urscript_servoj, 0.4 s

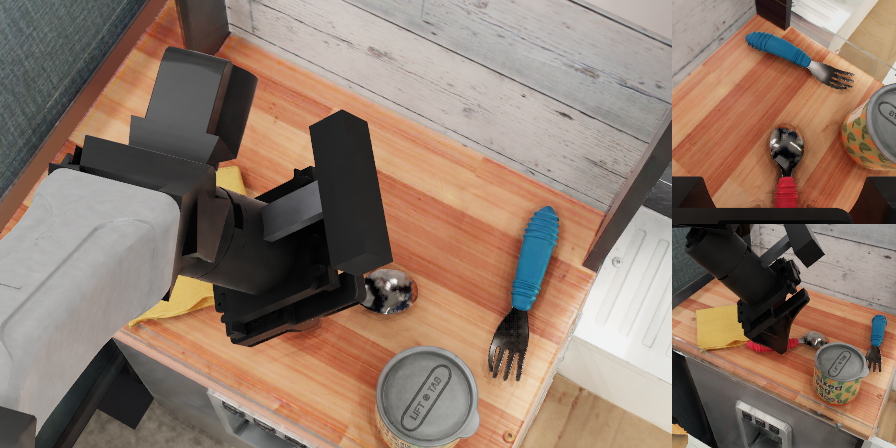R joints 13 103 60 -30 35 60, 349 13 16, 35 -51 -79, -80 -60 3, 40. Camera 155 -120 754, 32 17 -93, 48 -88 0
servoj([0.2291, 1.7971, 1.0394, -0.5303, 0.6128, 1.0543])
rq_move(118)

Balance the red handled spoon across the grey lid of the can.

servoj([0.2178, 1.7962, 1.0294, -0.5093, 0.5892, 1.0390])
rq_move(114)
